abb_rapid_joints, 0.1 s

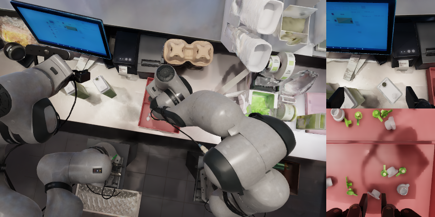R joints 32 23 8 -133 -9 156 -131, 395 41 36, 1 1 -100, 4 100 1, 24. L joints 8 -63 3 -162 -1 126 11, 348 366 395, 46 2 -89, 0 -100 -3, 89. Camera 183 15 1104, 11 2 -99, 16 -99 0
T_ROB_R: MoveAbsJ [31.9,22.8,8.3,-132.5,-8.5,155.7,-131.0], vmax, fine, tool0;
T_ROB_R: g_MoveTo 24.0;
T_ROB_L: MoveAbsJ [8.3,-62.9,3.2,-162.1,-0.8,126.4,11.0], vmax, fine, tool0;
T_ROB_L: g_MoveTo 88.9;

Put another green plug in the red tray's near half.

T_ROB_R: MoveAbsJ [29.4,16.0,10.1,-137.6,-6.5,153.1,-133.2], vmax, fine, tool0;
T_ROB_R: g_MoveTo 24.1;
